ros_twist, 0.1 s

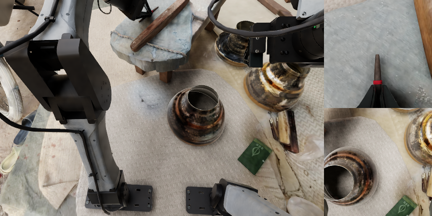R 270 -196 334, 46 -1 -89, 0 -100 1, 98. L 519 79 264, 45 -56 -70, -77 -64 1, 7. Camera 36 6 579, 44 4 -90, 4 -100 -3

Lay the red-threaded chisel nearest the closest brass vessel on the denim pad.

right_twist: {linear: {x: 0.000, y: 0.000, z: 0.000}, angular: {x: 0.00, y: 0.00, z: 0.00}}
right_gripper: {position: 0.098}
left_twist: {linear: {x: 0.009, y: -0.010, z: -0.018}, angular: {x: 0.00, y: 0.00, z: 0.00}}
left_gripper: {position: 0.000}
